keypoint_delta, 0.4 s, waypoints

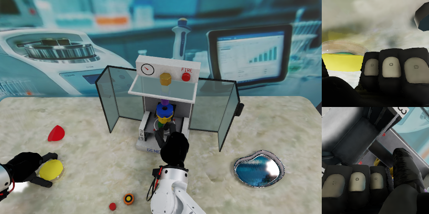R 4 575 446, -62 0 78, -78 0 -62, 16, tips -31 -112 210, -32 -150 208, -15 -109 143, -2 -110 132, 8 -111 124. L -433 718 354, 42 90 8, -16 -1 99, 82, tips -57 75 209, -55 183 209, -10 112 139, 3 112 130, 13 114 120. Camera 715, 0 72 70, 100 0 0

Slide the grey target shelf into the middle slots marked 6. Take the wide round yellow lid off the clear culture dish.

R498500491487500490512500510 L500492499503502482498500512t500500500i499501500
